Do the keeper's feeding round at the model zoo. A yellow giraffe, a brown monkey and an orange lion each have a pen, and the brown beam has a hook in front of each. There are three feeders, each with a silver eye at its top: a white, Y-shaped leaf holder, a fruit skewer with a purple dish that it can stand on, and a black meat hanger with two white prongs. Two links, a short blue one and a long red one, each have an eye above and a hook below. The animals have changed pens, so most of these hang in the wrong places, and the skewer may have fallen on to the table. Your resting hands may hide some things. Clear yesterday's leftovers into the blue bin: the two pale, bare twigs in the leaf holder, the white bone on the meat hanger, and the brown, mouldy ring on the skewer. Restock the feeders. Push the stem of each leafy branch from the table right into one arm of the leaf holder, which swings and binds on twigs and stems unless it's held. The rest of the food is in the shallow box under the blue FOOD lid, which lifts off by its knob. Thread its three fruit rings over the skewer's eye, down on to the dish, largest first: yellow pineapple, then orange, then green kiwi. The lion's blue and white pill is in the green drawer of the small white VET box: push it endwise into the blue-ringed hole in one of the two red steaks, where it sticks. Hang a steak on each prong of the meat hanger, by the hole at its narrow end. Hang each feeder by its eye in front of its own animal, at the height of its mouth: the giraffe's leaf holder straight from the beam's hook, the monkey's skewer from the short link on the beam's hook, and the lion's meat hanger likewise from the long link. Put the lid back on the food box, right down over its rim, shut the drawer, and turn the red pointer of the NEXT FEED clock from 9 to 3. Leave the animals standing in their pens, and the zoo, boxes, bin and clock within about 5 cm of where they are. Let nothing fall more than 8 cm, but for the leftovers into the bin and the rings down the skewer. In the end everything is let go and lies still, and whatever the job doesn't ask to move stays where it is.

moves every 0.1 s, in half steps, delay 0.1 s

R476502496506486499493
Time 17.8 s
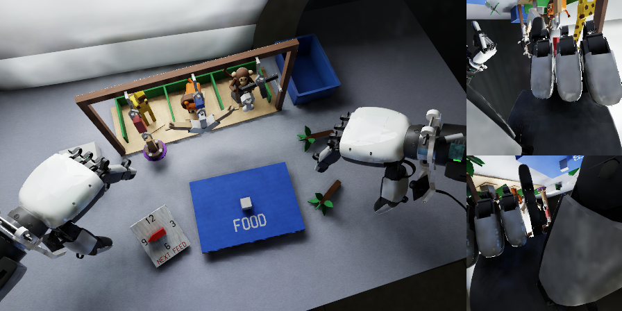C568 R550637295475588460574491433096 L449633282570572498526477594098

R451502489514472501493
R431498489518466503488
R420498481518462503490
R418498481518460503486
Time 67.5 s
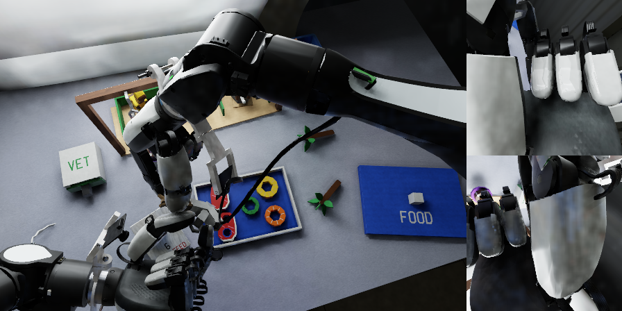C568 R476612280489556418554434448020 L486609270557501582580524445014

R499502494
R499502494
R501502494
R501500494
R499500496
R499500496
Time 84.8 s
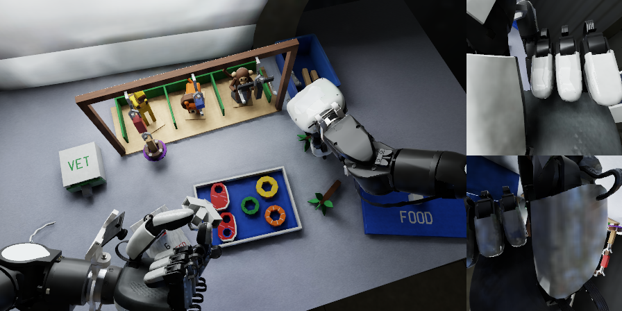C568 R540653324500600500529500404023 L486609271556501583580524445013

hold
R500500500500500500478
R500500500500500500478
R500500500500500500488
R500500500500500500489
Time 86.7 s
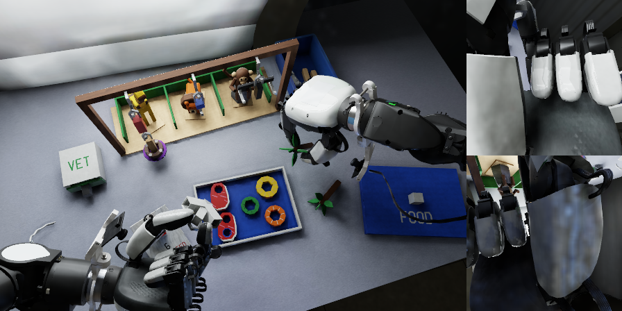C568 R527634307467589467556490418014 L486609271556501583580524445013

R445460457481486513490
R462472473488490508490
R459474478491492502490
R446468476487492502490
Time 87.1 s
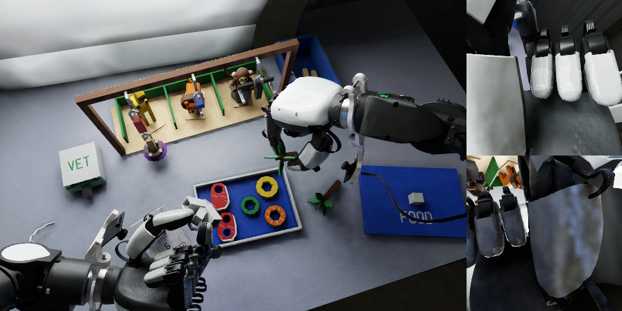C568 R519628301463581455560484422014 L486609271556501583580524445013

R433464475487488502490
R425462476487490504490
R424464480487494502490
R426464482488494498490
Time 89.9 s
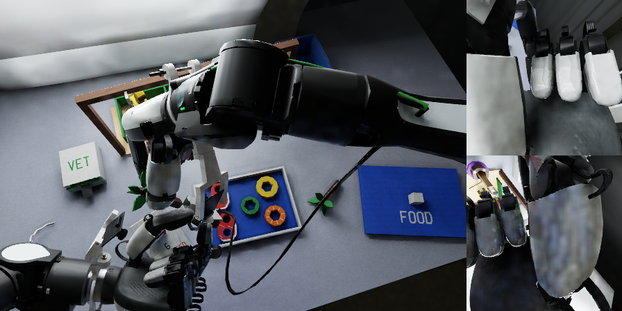C568 R471606280461562432542446427014 L486609271556501583580524445013

hold
R505502497502496500490
R508504500502492500490
R508506500502494500490
R508506500
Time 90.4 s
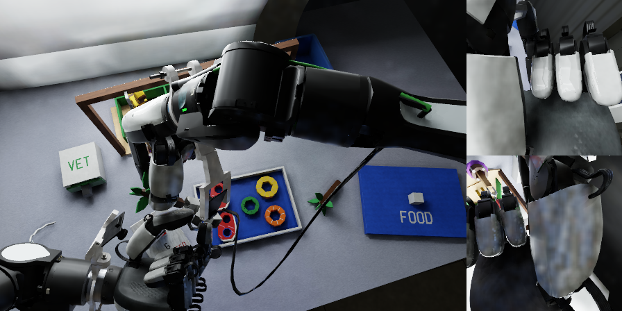C568 R472606279464564432544448427014 L486609271556501583580524445013

R508508500
R509508498
R508508500
R510508500
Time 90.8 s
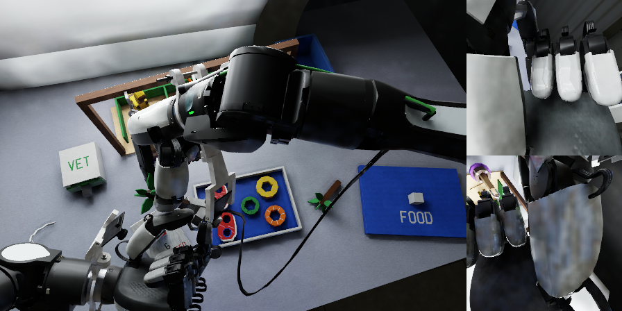C568 R473608279463563432545448428014 L486609271556501583580524445013

R511508498
R511510498
R509508498
R507506497
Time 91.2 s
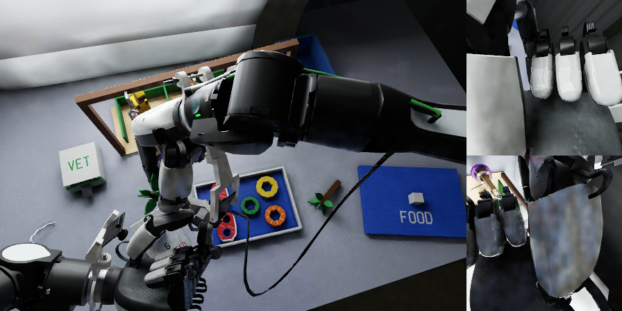C568 R474609279463563432545448427014 L486609271557501582580524445013

R504504499
R502502498
hold
R502502498
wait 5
R504504499
R508508500
R510512500
R512514500
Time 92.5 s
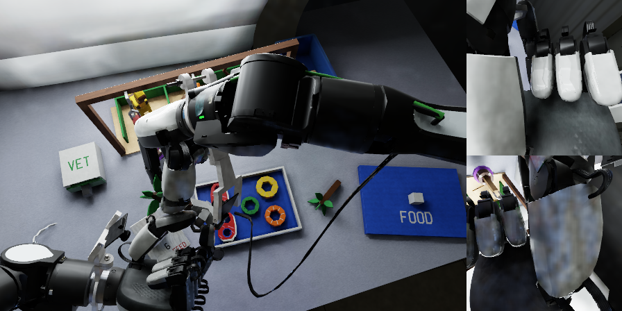C568 R475609279463563432546448428014 L487610271557501582580524444013

R514516501
R516516501 L498496502
R520518500 L498496502
R522522500 L498496502
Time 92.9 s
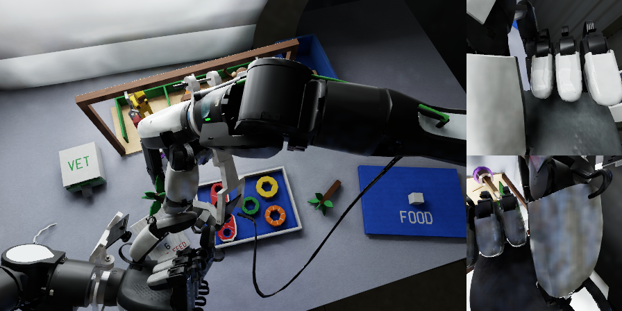C568 R476610279461562432546449428013 L487610270557502582579524444013

R520520500501500494490 L497496504
R516518499500500492491 L497496504
R511512498499500494492
R510510500499500496493
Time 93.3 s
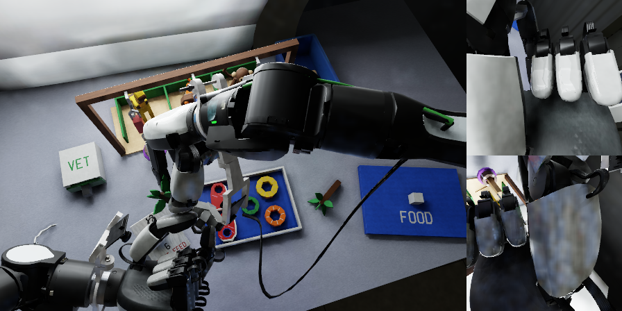C568 R477611279462563432546449427011 L487609270557501582580523444013

R510510500499500496493
R510510500
R510510500
R508510500
R500500500500500500493
R500500500 L497500504
hold
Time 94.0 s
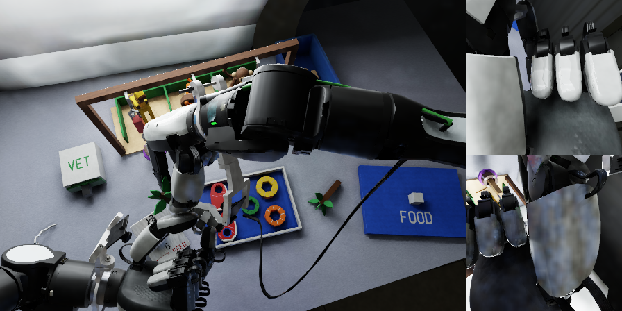C568 R477611279462563432546449427010 L487609270557501582580523444013

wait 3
R501500496
R499502494
R498502491
R498502489
R498502489
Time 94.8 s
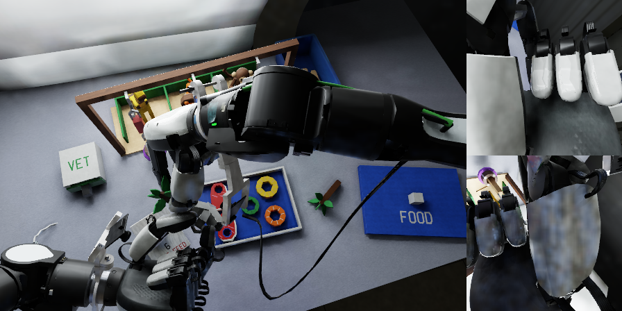C568 R477611279461563433546450427010 L487609270557501582580524444013

R498502489
R498502489
R498502489
R498502489
R498502489
R498502489
R498502489
R495496495
R492490500
R492490500
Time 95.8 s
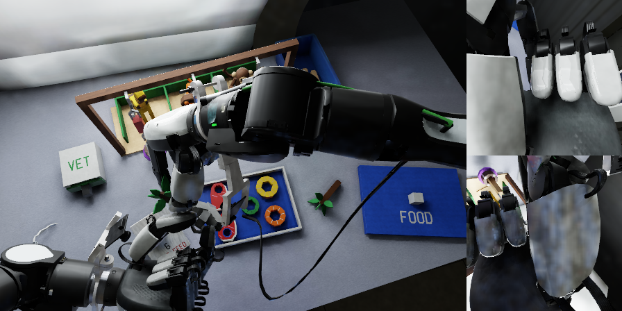C568 R477611279462563433546450427010 L487609270557501582580523444013

R492492499
R493494497
R493494497
R494494497
R494494497
R494494499
R494494499
R496496499
R496496499
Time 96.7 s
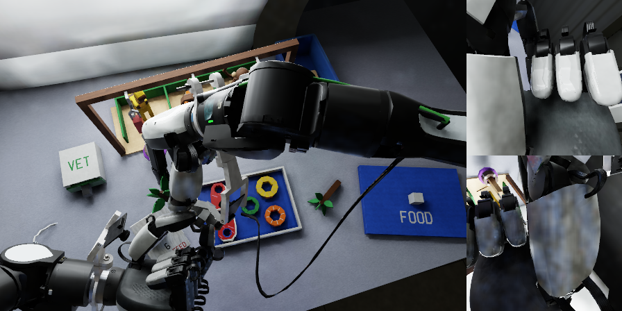C568 R477611279463564432545449427010 L487609271557501582580523444013

R498496500
R498496500
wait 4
R498498500500500500514
R498498500500500500510
R498500500500500500507
hold
hold
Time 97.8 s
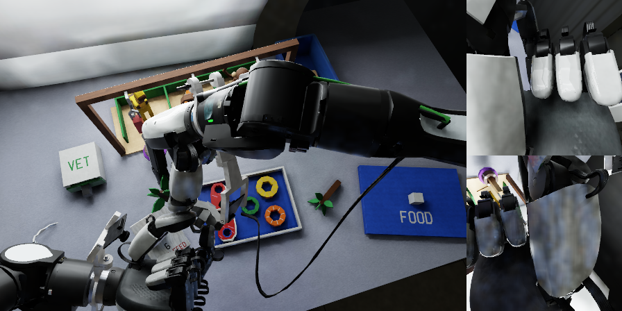C568 R477611279463564432545449427011 L487609270557500582580523444013

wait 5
R510488514
R521476528
R529468540
R532464547500506500500 L498506500
R527476542500508500500 L496514499
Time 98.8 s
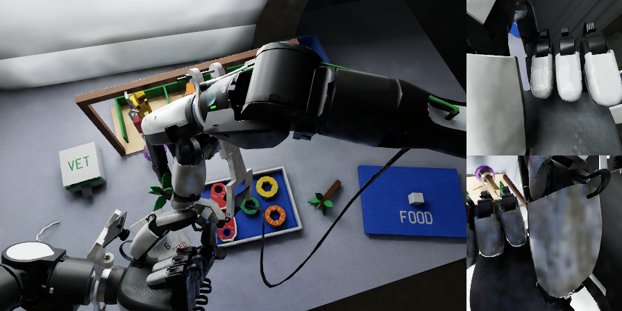C568 R479607280466562429549448430013 L487606271557497582581521445013

R518486536502508500500 L497518495497500506492
R515494529504508499500 L495520493499502508492
R513494527504508499500 L497518493499502508492
R514494525504506499500 L497518493497502507492
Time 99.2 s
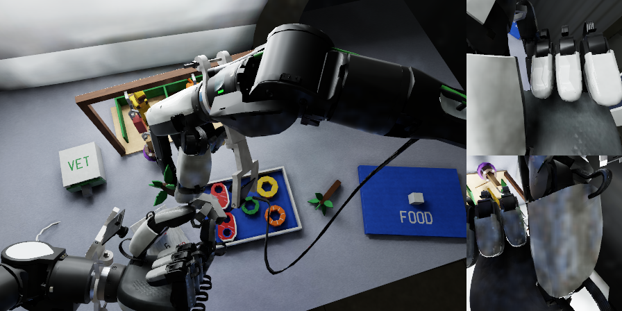C568 R480606282464561429548447430014 L487606272556497583581521446013

R514494523504504499500 L498518491497502506492
R510496520 L498518491499502506492
R505498515 L500514490501502506492
R496504497 L508490489501504496492
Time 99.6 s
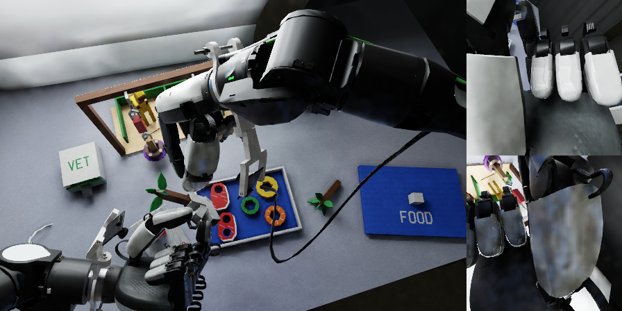C568 R483605287462563433544448427014 L485611272555502583580526446013

R494504491 L507488493501504494492
R494502491 L505494497
R495502493 L503498496
R497502495
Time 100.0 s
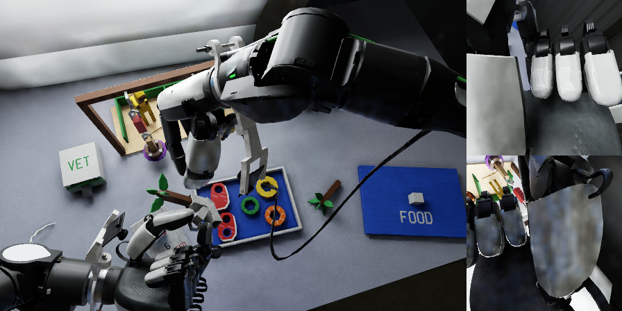C568 R482605286463563432545448427014 L486609271556501583580524445013

hold
hold
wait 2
R483480505508510501493
R464460508516518503493
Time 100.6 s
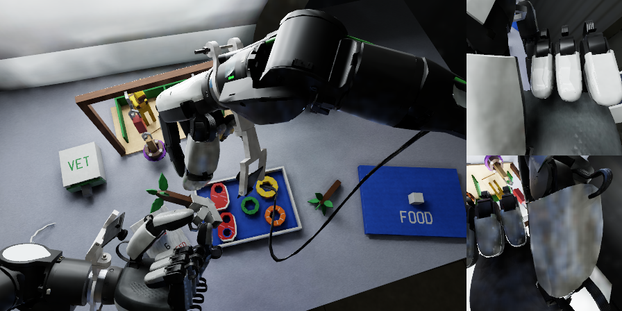C568 R481605287460563434542449425014 L486609271556500583580524445013

R455456500520516504489
R453460489518514503491
R459488478510506500500
R464508473
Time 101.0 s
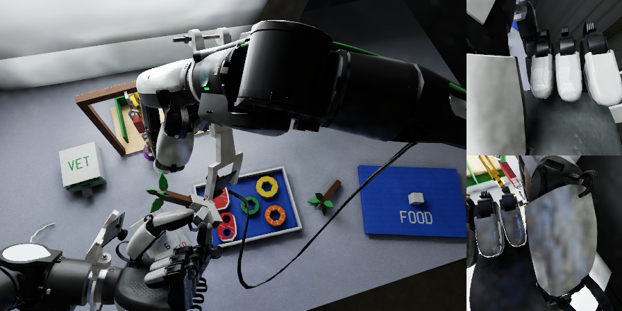C568 R474598288451568446534458416000 L486609271556500583580524445013

R472514476
R477516479
R483514485
R486512487
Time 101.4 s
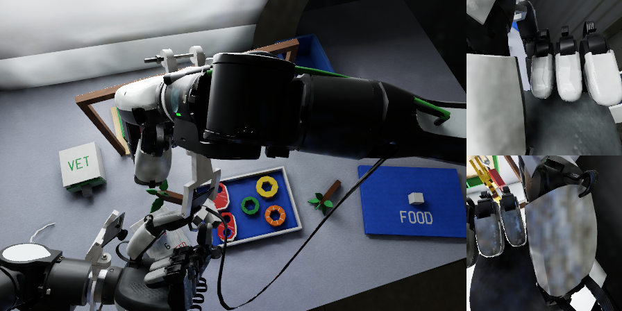C568 R468600284451569446534459416000 L486609271556500583580524445013

R490510490
R489508492
R489508492
R489508492
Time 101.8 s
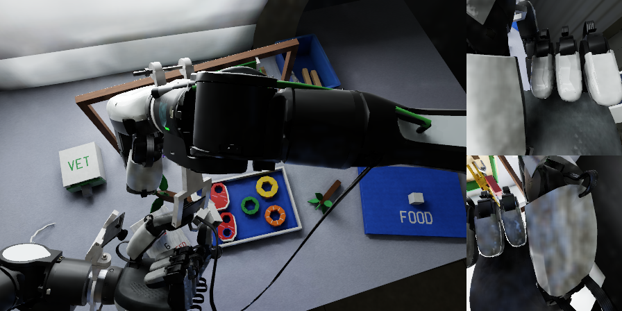C568 R466601281452569446535459416000 L486609271556500583580524445013

R493506495
R496504497
hold
hold
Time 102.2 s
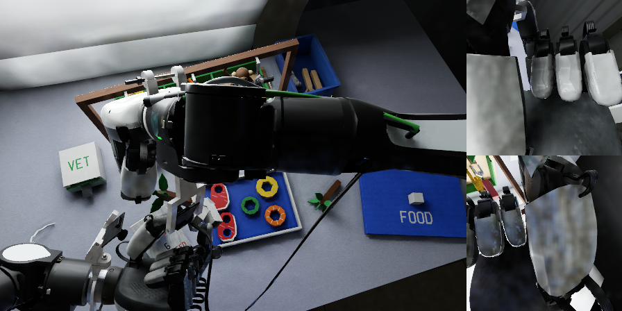C568 R464602280452569446535458416000 L486609271556500583580524445013

R501500504
R501500504
hold
hold
hold
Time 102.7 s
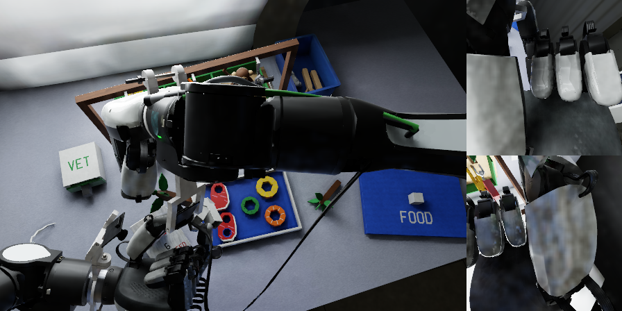C568 R465602281452569446535458416000 L486609271556500583580524445013

R506504499
R511506498
R509506498
R511506498
R513508498
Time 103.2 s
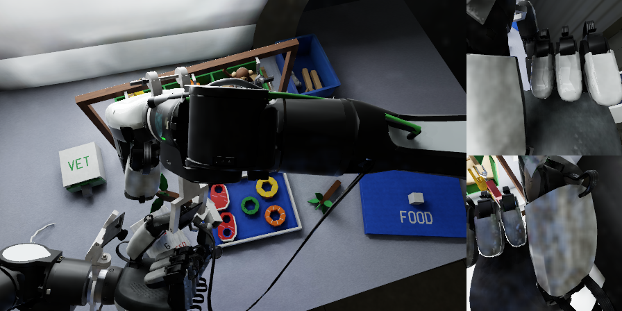C568 R466603281452570446534458416000 L486609271556500583580524445013

R515510497
R515510497
R509506498
R509506498
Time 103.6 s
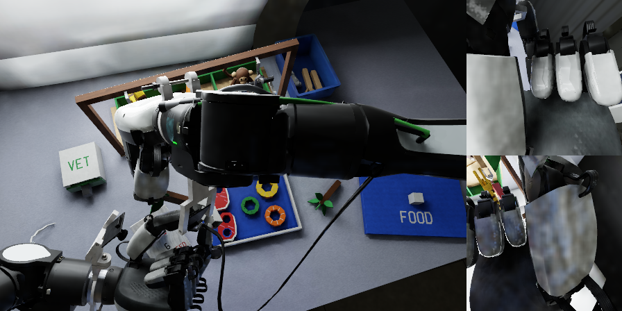C568 R468605281452569446534458416000 L486609271557500582580524445013

R513508496
R511508496
R513510496
R514512499
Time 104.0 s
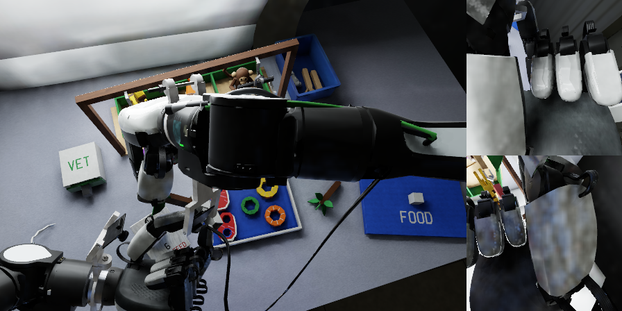C568 R469605280452569446535459416000 L486609270557501582580524445013

R513510498
R517512497
R519516497
R519516497
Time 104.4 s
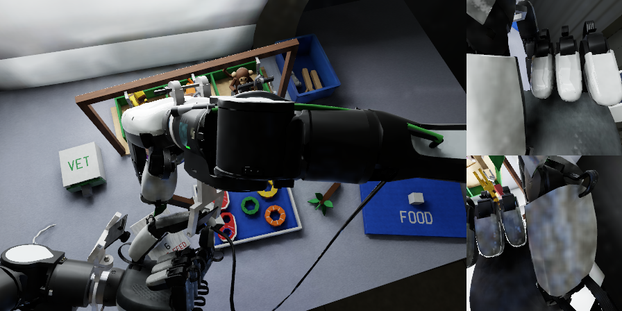C568 R469605280451568446536460416000 L487609270557501582580523444013

R500500500500500500500 L499498504
R500500500 L499498504
L497498504
R504504499
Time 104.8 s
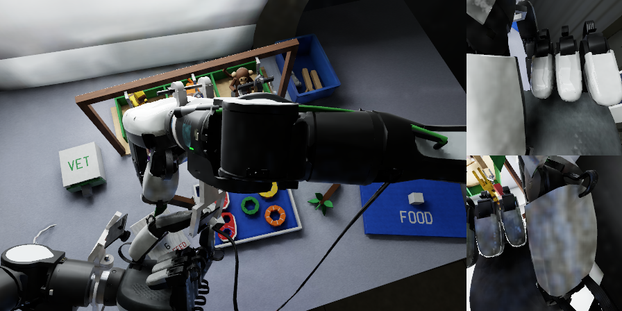C568 R469605280450568446536460416000 L487609271557501582580523445013

R504504499
R504504499
R504504499
R497490504
R491476506
R509458528
R528440546 L503502496
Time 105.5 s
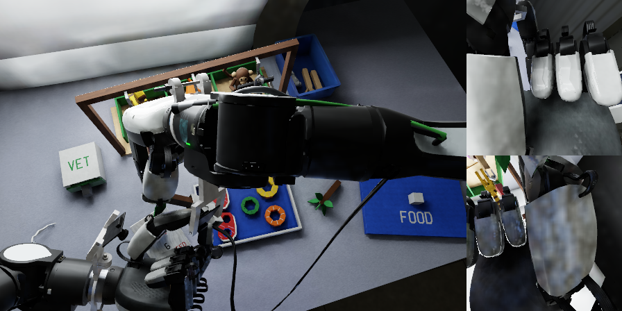C568 R471603280454570445536458417000 L486609271556500583580524445013

R547456552507496505514 L505502495
R563480553513490505507 L505502497
R549494534509492506505 L502504498
R545510521507492505507
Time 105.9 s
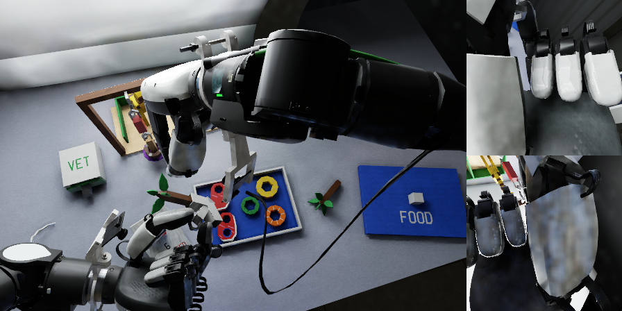C568 R481599289457573447541463416002 L486609271556500583580524445013

R552524516510486502507
R559534513510486502506
R544526514506494503505
R548526515508494501510
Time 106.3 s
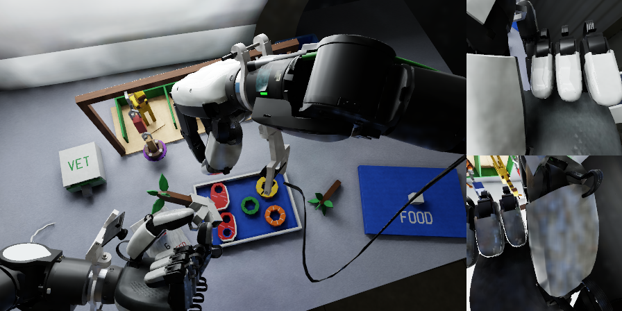C568 R491605291463577448549468419003 L486609271556500583580524445013

R554528514512488502510
R559532511512486502509
R544524512508494501506
R546524513508496501511
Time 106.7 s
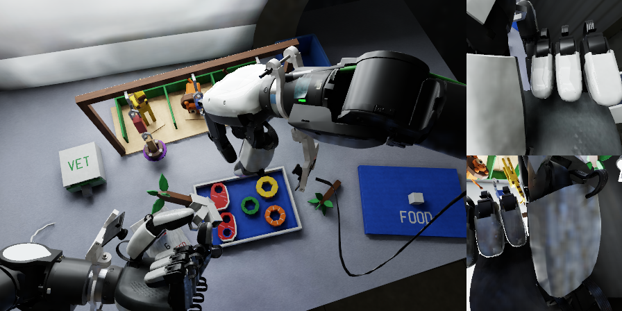C568 R500611293469581450555473421009 L486609271556500583580524445013

R553528512512488502511
R559534509514488503509
R547524511510496502507
R547524509510494500508
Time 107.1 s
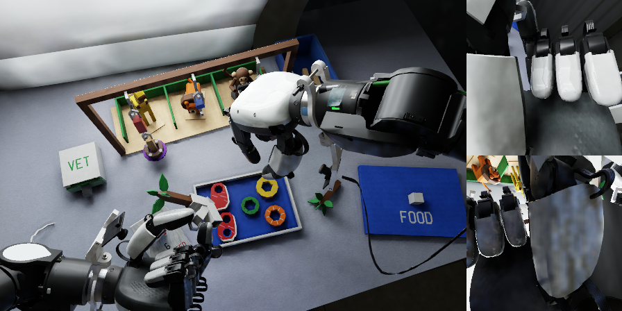C568 R512618295475586455561479424015 L486609271556500583580524445013

R553530508516490499507
R558536505516490501506
R546524505510494500505
R548526503513498498500
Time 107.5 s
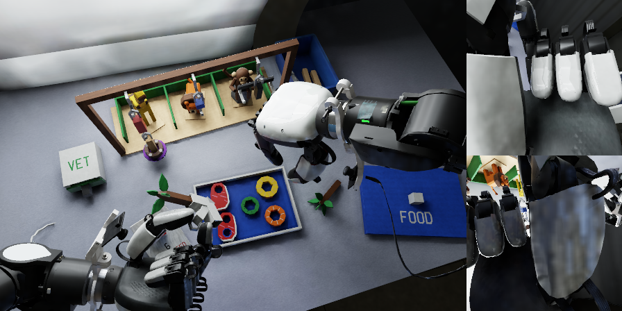C568 R521624296481590462567484428018 L486609271556500583580524445013

R550530503519494497500
R560538497521490496500
R545528496513496498500
R546528494515498495500
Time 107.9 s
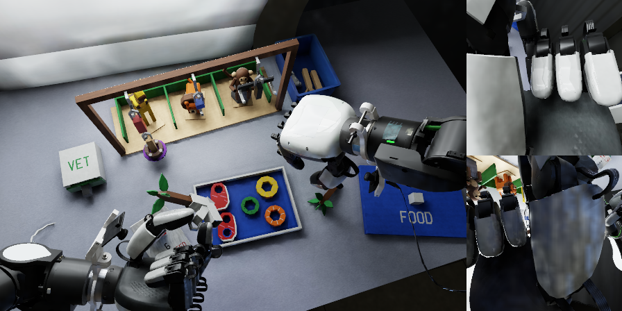C568 R532631296486595472571490430018 L486609271556500583580524445013

R550532495524494492500
R549534489522498492500
R540534481516502493500
R529530487518500491500
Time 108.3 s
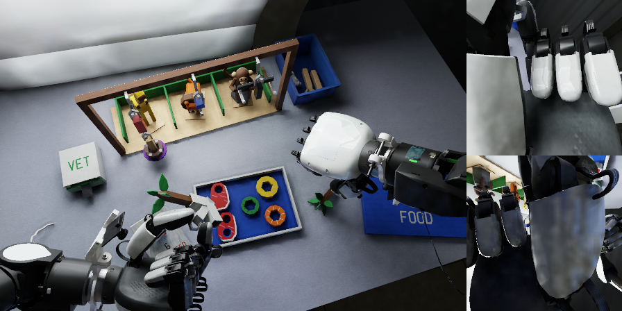C568 R541638296496599488574495433018 L486609271556500583580524445013

R521526488515500495500
R512522488513500498500
R505514493508500500500
R497512493504500501500
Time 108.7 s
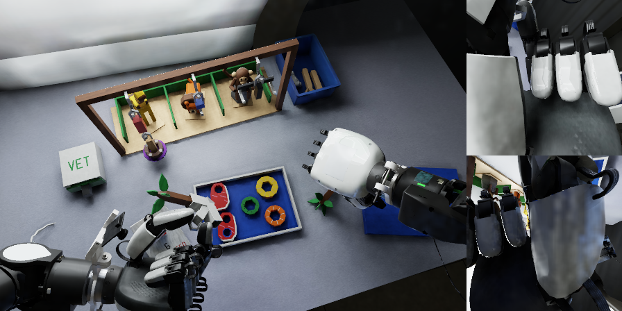C568 R546642295501600497574498433018 L486609271556500583580524445013

R494512497
R493514497504500503500
R494514499
R494514501504500501500
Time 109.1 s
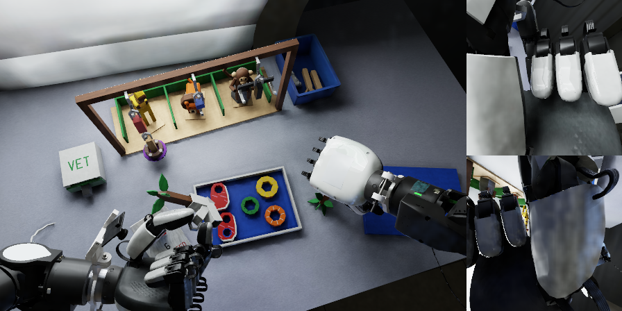C568 R546645293501600499575498433018 L486609271556500583580524445013

R497514504
R495508503
R495502503
R495496505
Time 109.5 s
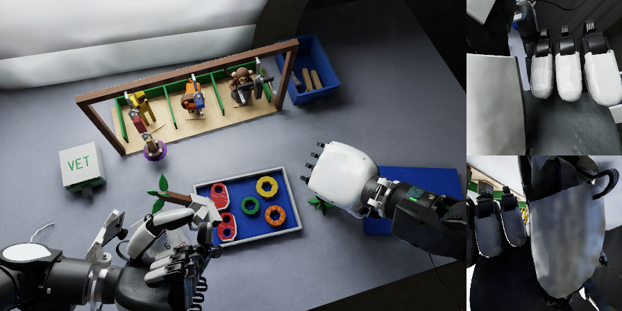C568 R546647293502600500575498434018 L486609271556500583580524445013

R495496507
R495496507
R495496505
R497496504
R498498502
hold
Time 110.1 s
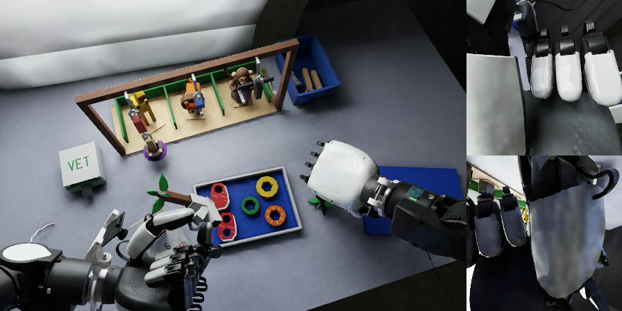C568 R546647293501600500574499433018 L486609271556500583580524445013

hold
R496510499
R492520499
R491518496
R495518495
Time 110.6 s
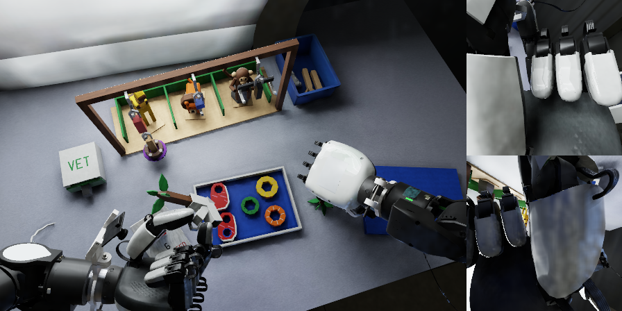C568 R545649294501600501574500433018 L486609271556500583580524445013

R496518497
R500516498
R497514495
R495512493
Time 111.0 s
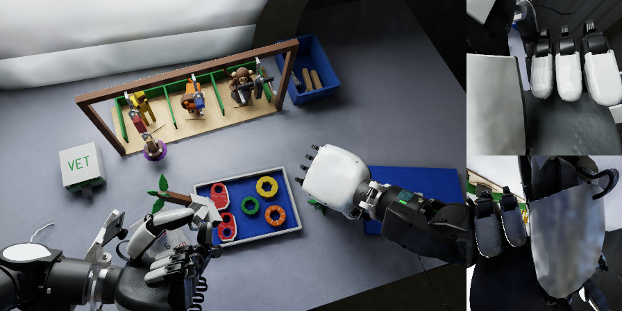C568 R544651293501600501574500433018 L486609271556500583580524445013

R495510493
R495508493
R495506493
R497504495
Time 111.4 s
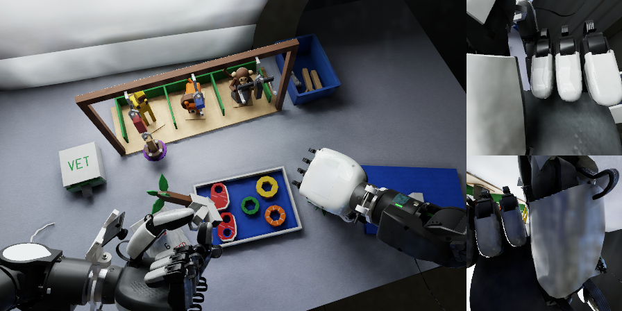C568 R543653293501600501574500433018 L486609271556500583580524445013

R499502496
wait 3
R500500498
R500500498
R500502498
hold
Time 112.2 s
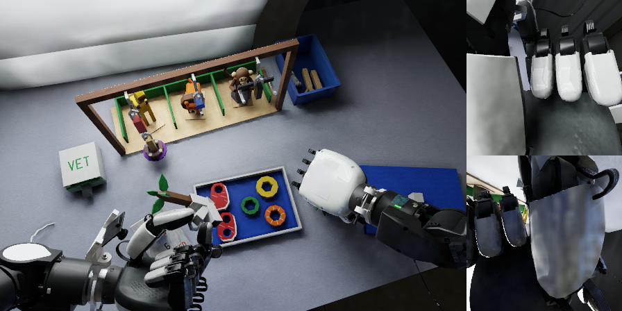C568 R544653292501600501574500433018 L486609271556500583580524445013

R500502498
R498502498500500500480
R498502498500500500480
R498500498500500500489
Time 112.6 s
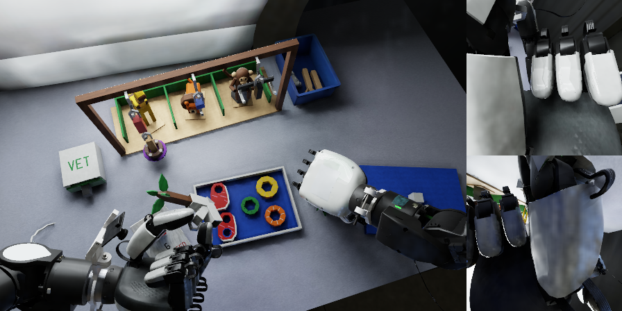C568 R544653292501600501574500433012 L486609271556500583580524445013

R500500498500500500492
R500500500500500500492
R500500500500500500493
R496464497
R491430492
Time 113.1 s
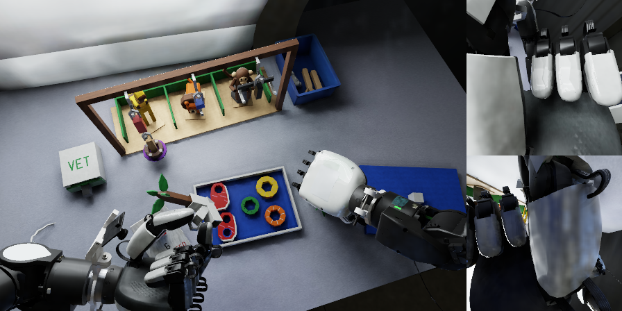C568 R543653291502600499574498433011 L486609271556500583580524445013

R480428486501490514493
R475442483503480525493
R481458482506474523493
R480466476504474523493
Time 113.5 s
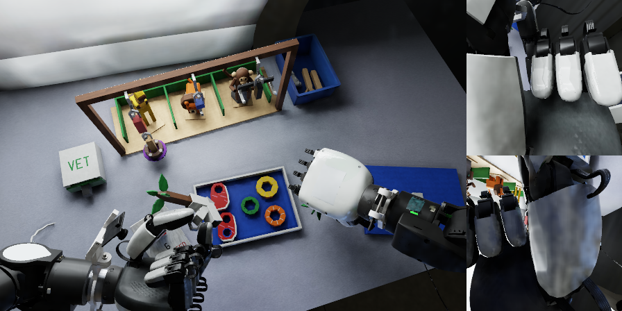C568 R537641287488599499580509441011 L486609271556500583580524445013

R476466477504474523493
R471466478503476525493
R470466478503476527493
R466468475503474529493
